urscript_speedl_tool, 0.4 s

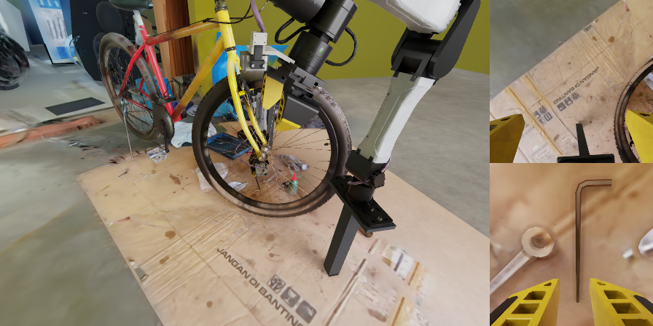R 77 755 1024, 0 100 0, -99 0 -16, 27. L 55 152 397, -45 89 -4, -15 -3 99, 94. Camera 804, 0 55 83, 100 0 0

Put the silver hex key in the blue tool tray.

speedl(in_tool([-0.003, 0.006, 0.027, 0.00, 0.00, 0.00]), a=5) # right
rq_move(186) # right
speedl(in_tool([0.000, 0.000, 0.000, 0.00, 0.00, 0.00]), a=5) # left
rq_move(0) # left
